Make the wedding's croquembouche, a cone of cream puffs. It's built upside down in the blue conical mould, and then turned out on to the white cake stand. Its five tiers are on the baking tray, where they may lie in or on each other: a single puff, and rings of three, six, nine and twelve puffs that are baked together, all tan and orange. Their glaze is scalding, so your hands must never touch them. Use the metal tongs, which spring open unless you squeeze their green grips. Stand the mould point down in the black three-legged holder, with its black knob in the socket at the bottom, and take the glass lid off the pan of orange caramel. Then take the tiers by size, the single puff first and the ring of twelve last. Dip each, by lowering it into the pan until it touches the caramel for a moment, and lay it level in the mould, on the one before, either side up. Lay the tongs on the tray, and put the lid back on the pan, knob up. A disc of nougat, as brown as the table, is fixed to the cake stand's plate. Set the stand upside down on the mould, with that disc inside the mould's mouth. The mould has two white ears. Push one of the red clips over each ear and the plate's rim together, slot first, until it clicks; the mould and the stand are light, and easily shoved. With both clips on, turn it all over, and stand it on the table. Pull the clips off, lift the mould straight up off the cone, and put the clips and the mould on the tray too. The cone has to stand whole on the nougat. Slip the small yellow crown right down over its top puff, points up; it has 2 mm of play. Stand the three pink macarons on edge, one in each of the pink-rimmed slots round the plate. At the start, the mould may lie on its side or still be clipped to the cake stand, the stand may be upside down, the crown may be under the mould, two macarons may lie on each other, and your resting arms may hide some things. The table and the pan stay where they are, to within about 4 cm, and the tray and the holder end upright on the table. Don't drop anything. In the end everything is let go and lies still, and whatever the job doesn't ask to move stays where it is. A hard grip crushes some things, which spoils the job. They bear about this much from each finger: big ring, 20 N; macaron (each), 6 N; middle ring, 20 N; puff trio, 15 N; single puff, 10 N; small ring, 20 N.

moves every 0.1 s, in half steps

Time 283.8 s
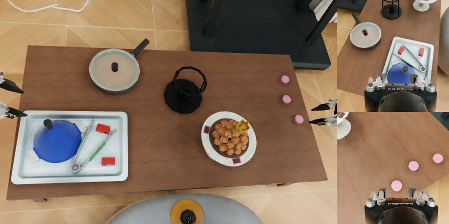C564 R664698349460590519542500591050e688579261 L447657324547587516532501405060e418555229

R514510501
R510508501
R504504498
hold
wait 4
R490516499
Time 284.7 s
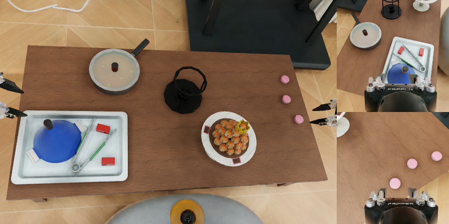C564 R666699350460590518542500591050e687580263 L447657324547587516532501405060e418555229

R482528501
R482532501
R488524501
R494520502
R496516504
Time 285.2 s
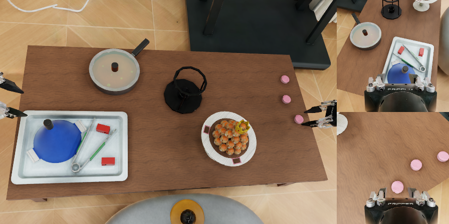C564 R662705350460590518542501591050e685583265 L447657324547587516532501405060e418555229

R496514502
R496514504
R496514504
R496514504
R498510502
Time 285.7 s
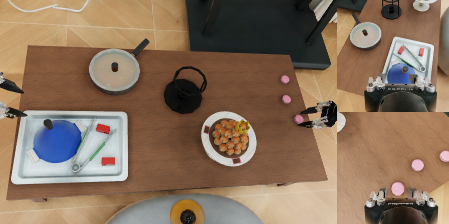C564 R660708350460590518542501591050e683585266 L447657324547587516532501405060e418555229

R500504500500500498495
R502500500500500498495
R502500500500500500495
R504500502500500500495
R504500502500500500495
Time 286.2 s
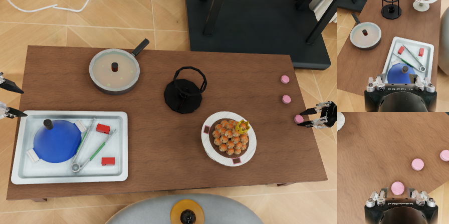C564 R661709350460590518542501591044e683585267 L447657324547587516532501405060e418555229

R500500500500500500495
R500500500500500500495
R500500500500500500495
R500500500500500500495
R500500500500500500495
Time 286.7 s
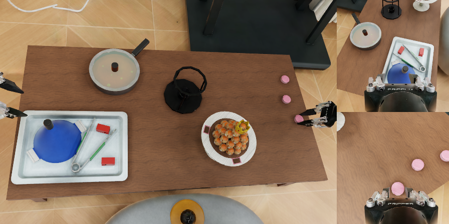C564 R661709350460590518542501591036e683585267 L447657324547587516532501405060e418555229

R500500500500500500495
R500500500500500500495
hold
hold
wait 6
R500462500
